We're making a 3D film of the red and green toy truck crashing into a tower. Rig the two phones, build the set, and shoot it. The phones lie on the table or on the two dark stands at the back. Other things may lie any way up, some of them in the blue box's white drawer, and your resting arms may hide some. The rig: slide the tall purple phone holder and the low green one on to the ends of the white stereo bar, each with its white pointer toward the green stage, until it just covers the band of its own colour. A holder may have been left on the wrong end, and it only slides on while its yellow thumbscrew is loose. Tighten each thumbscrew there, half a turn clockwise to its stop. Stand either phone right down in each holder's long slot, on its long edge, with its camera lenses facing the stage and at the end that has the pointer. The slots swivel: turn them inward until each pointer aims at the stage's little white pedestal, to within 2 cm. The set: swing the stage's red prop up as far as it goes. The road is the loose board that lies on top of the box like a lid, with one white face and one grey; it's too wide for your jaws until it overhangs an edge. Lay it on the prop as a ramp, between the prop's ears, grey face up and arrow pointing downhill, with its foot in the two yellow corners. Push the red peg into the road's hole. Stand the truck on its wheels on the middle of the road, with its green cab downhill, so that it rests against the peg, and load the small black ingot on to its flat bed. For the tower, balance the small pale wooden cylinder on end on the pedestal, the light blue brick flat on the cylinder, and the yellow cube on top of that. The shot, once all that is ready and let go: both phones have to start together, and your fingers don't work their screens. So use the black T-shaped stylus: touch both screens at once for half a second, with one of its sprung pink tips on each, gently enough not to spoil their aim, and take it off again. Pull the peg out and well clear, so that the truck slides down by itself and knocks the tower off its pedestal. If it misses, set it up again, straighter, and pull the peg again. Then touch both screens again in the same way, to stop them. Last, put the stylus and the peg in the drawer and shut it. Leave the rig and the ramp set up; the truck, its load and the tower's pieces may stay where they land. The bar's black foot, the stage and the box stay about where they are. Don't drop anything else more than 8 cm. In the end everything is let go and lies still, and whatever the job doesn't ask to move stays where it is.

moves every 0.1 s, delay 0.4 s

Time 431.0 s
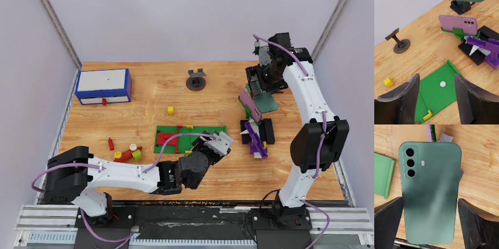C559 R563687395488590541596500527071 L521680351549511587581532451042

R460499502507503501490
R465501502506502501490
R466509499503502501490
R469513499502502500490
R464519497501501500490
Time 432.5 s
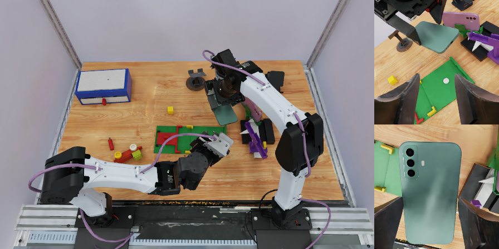C559 R529695388487591541596501529071 L517677348547513587578539452042

R498503502 L468464488511495516500
R498503500 L476472493509495514500
L484476498510495515500
L489480501511495517500
L496486503513494521500
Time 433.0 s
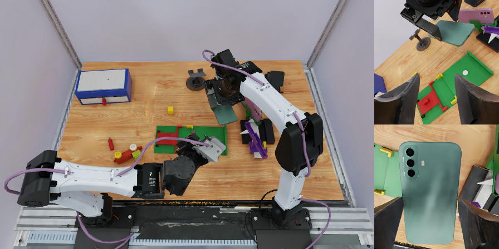C559 R529696389488590542596499528071 L507667343545511589573554457042

L502490505513494523500
L508496507513494524500
L511500509513494524500
L513500511512493523500
L515500514512493521500
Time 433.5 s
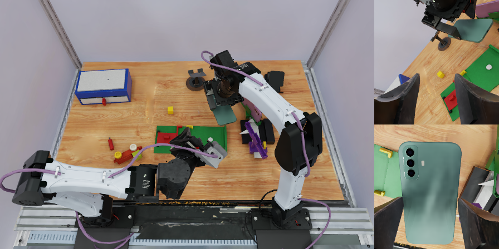C559 R528696389488590542596499529071 L505663343540508591562571467042

L519503517511493520500
L521508519510493519500
L523512521509493516500
L524514521508494514500
L523513520506494510500
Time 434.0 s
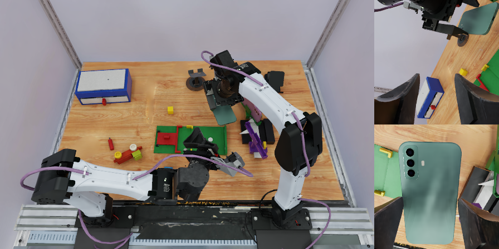C559 R528696389488590542596499529071 L512669345535507593535591480042

L523511520505495508500
L523509519504496505500
L523510519504496504500
L525514520504497504500
L527517520503497505500
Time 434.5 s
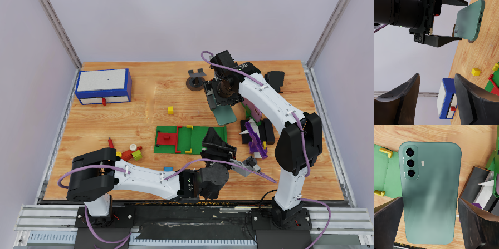C559 R528696389488590542596499529071 L523680352528506596513599490042

L520510516502498503500
L518508514502498502500
L516506513502499501500
L518507514
L516510513501499501500
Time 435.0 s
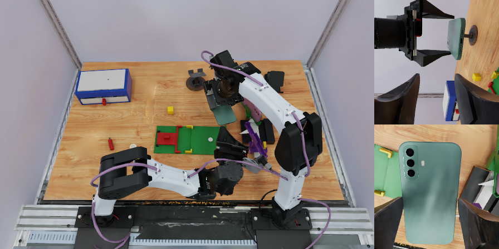C559 R528696389488590542596499529071 L531688358525506597505600493042

L513508513
L511504511501499500500
L510502510
L509502509
L509503509
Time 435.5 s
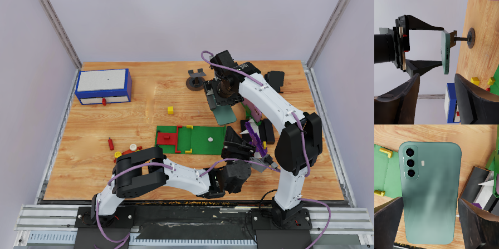C559 R528696389488590542596499529071 L537693361523505597501600494042

L509503510501499499500
L508502509
L506501508
L504499507
L503497506
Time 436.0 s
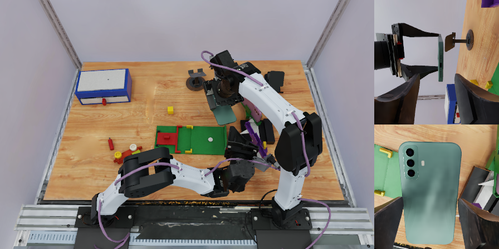C559 R528696389488590542596499529071 L539695362523505597500600495042

L503497506
L503497506
L503497506
L502498506
L501499504
hold
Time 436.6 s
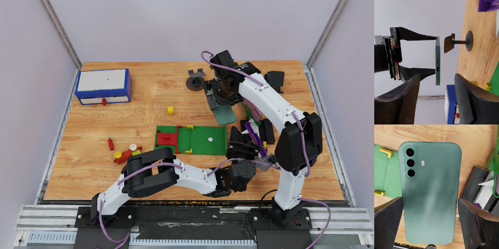C559 R528696389488590542596499529071 L540695362522504597500600495042

hold
hold
hold
hold
hold
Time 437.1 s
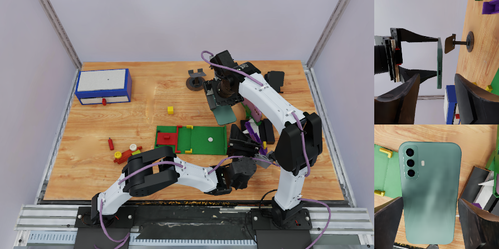C559 R528696389488590542596499529071 L540695364522504598502600496042

L500502507500501501500
L501503515500503501500
L500504522
L499504526
L499503518
L501502514
L502500512
L503499511
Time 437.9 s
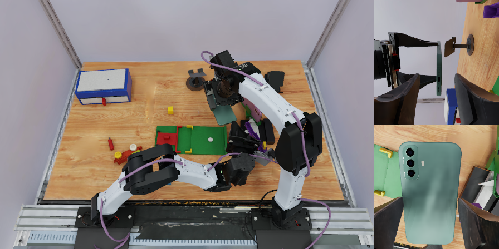C559 R528696389488590542596499529071 L540696370523504597501600495042

L502500511
L500500511500500500500
L499500511
L499500509
L499500508
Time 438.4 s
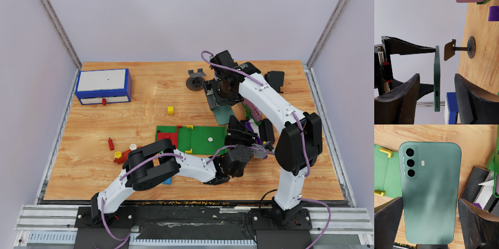C559 R528696389488590542596499529071 L540696376524505597500600495042

L499501507500499500500
L500501505
L500500503
hold
hold
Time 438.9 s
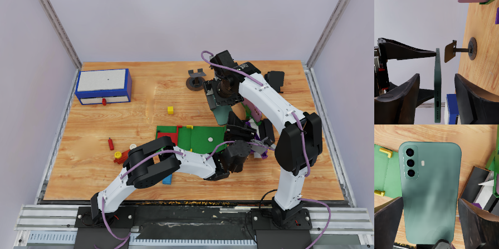C559 R528696389488590542596499529071 L539696379523505597501600495042

hold
L500499499
L500498498
L500497497
L500496498
L499497498
L499497499
L498498499
L498498499
L498498499
L498498499
L499497499
L499497499
L499497499
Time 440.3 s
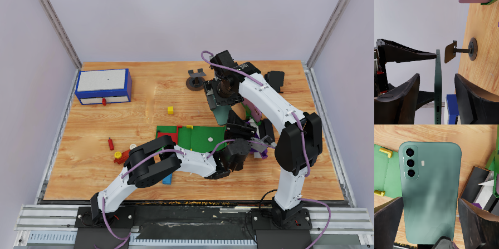C559 R528696389488590542596499529071 L540696380523504597501600495042

L499496499
L499496499
L500496499
L499496499
L499496499
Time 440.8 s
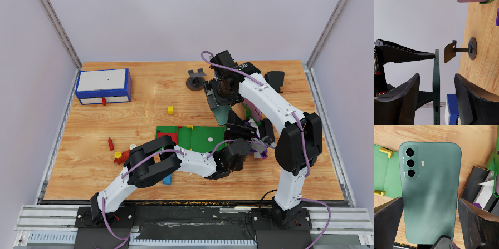C559 R528696389488590542596499529071 L539697380522505597500600495042

L500497499
L500497499
L500497500
L500497500
L500497500
L500497500
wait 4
L501501500500501499460
L501501500500501499460
L500501500500501499472
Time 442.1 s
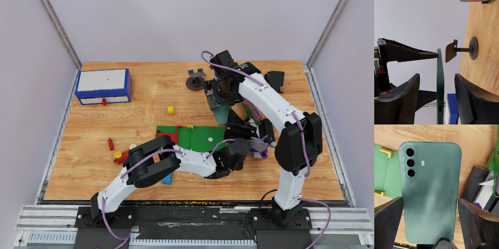C559 R528696389488590542596499529071 L539696380522505597501600495042

L500499500500501500493
L501499500500501500493
L500499500500500500493
hold
hold
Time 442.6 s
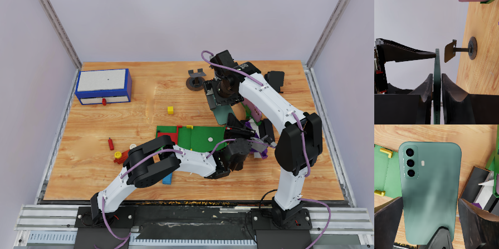C559 R528696389488590542596499529071 L539696380522505597501600495008

hold
hold
R501500500500500500521
R501500500500500500521
R501500500500500500520
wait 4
R504497494497500499500
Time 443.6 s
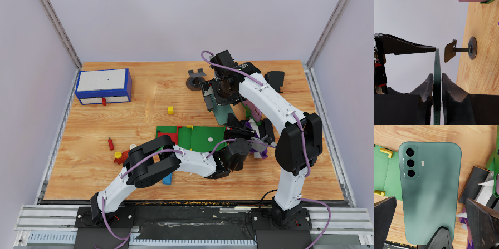C559 R528696389488590542596499529090 L539696380522505597501600495008

R507494488495500497500
R507485483493500498500
R506475482494500499500
R500463486495501504460
R496458488495501507460
R495469490496501507466
R494477494493503511492
R493485496489506514495
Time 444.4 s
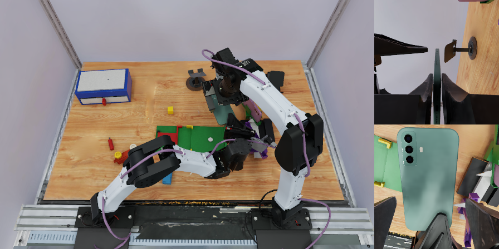C559 R530688385488592538596500529065 L539696380522505597501600494008

R490483501488508519500
R486483504487509523500
R481489501484509524500
R477492501483508525500
R474493501483508525500
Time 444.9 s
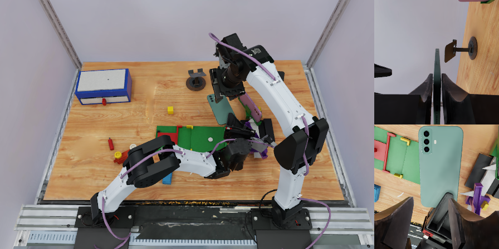C559 R527675386475590537596517524045 L539696380522505597501600494008

R473491501483507525500
R472489504484507526500
R471488508485507526500
R471494507484507524500
R470497508486506523500
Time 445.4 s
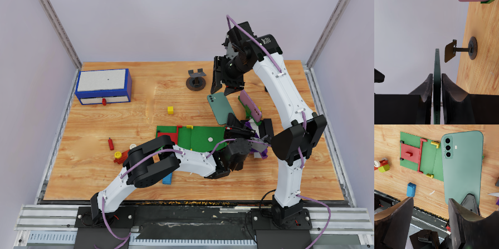C559 R522672387457586528590542510045 L539696380522505597501600495008

R473501506488504518500
R478506503489503514500
R485506503492501509500
R489506504494500507500
R492503504497500505500
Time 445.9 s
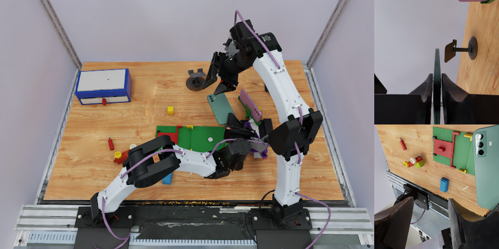C559 R514670388439577519578563493045 L539696380522505597501600495008

R494504505498500504500
R494504504498499503500
R495505504498499503500
R496505503498499502500
R497504503
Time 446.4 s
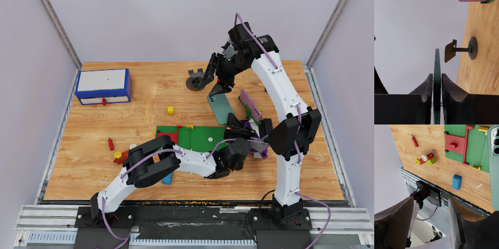C559 R512670388435574516574567488045 L539696380522505597501600495008

R498501501
hold
hold
hold
L497495501499500494493
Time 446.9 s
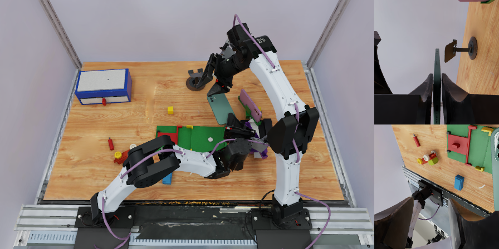C559 R510671389434573514572568487045 L539696380522505597501600495008

L494490502498500488493
L487483503497500481493
L479478504496499477493
L470480504495499475493
L465483503495499474493
L461489503494499474493
L460492502494499473493
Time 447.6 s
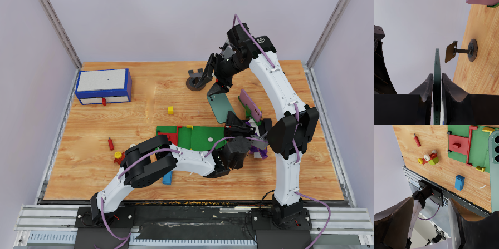C559 R510671389433573514572568487045 L537688379523503597518598493008

L461493500494499472493
L463493499494499473493
L474499500496500479493
L478503500496500484493
L481510499496501488493
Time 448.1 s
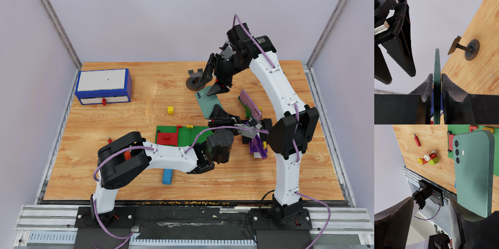C559 R510671389433573514572568487045 L521678379520501598548587490008

R502501501 L478511500497500490493
R502501501 L478508500497499491493
R502501500 L482507502498499493493
L488509501498499495493
L489513501498500497493
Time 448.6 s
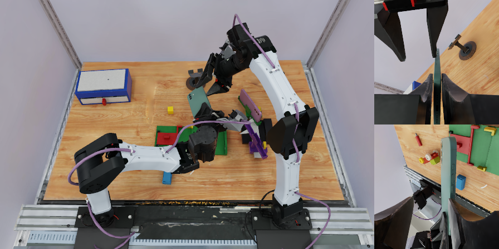C559 R510671389433573514572569487045 L512674377520500598564576487008

L490515500498500498493
L489515500
L490513500498500498493
L491512501
L494513502
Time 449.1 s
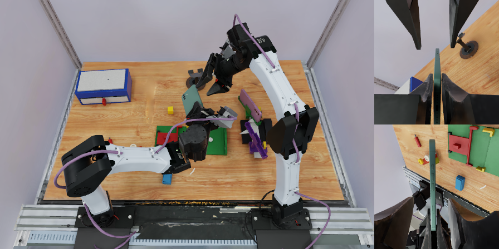C559 R510671389433573514572568487045 L508673376519499598569571488008

L496514502
L498516503
L498517503
L499516503
L498516503
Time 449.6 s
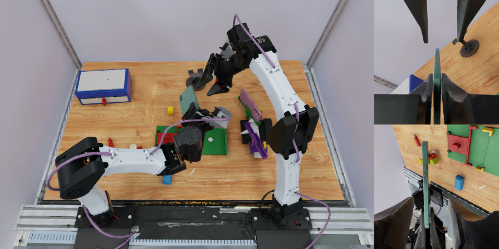C559 R510671389434573514572568487045 L505672376519498598571569488008

L499514502
L501510502
L503506501
L504504501
L503504501
L502504501
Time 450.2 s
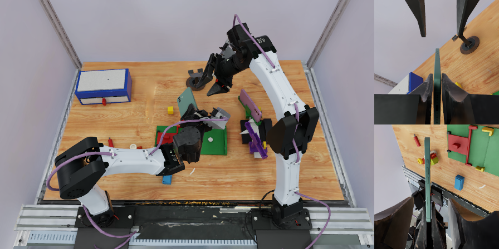C559 R510671389434573514572568487045 L504675376518500598571570487008

L501502500
hold
hold
hold
R496502503501501502500
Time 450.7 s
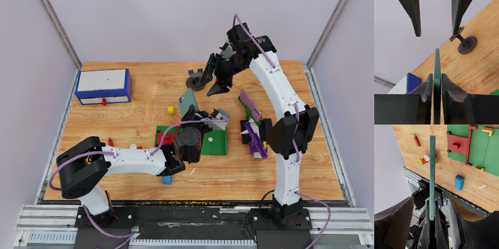C559 R510671389434574514572568487045 L505676376519500598570570486008

R492504507502502504500
R487510505501502504500
R485512503501503503500
R482508499501502503500
R480504496503501503500
R482498495504501503500
R486497495504501503500
R489495496504501502500
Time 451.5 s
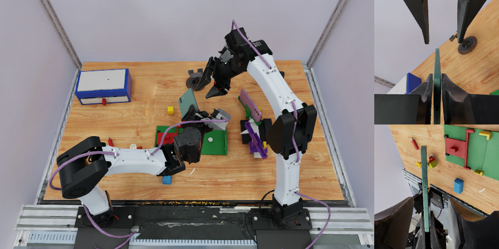C559 R508679391434574513572567483045 L505676376519500598570570486008

R490496496503501502500
R490497495
R492497495
R493496494502500501500
R493496493
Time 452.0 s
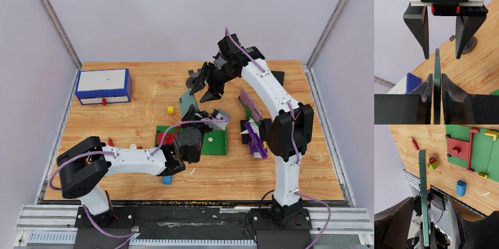C559 R504681390433573513571568484045 L505676376519500598570570486008

R494495494
R494494494
R495492496
R496491496
R496492496
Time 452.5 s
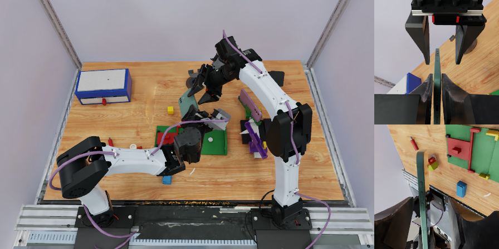C559 R503683389433574512572568483045 L505676376519500598570570486008

R496492496
R497492497
R498494498
hold
R500502501
R500503501
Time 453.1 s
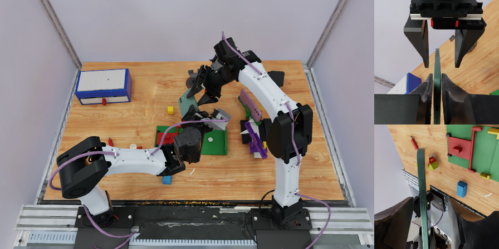C559 R502682387433573513571569485045 L505676376519500598570570486008

R500503500
R500503500
R500503500
R500503500
R500503500
R500502500
R500503500
R500502500
R500502500
R500502500
R500502500
R500502500
R500502500
R500502500
R500502500
R500502500499500499460
R500502500499500499460
R500502500499500499469
R500501500499500500493
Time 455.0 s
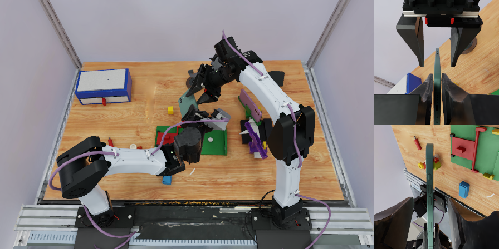C559 R502680387432572514570569485038 L505676376519500598570570486008

R499501500499500500493
R500501500499500500493
hold
hold
hold
hold
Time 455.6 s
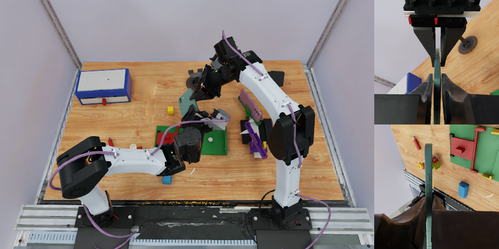C559 R502681387432572514571569485008 L505676376519500598570570486008

hold
L500499500500500499536
L500499500500500499536
L500499500500500499531
R499493501
R498490501503500503493
R498490501503500503493
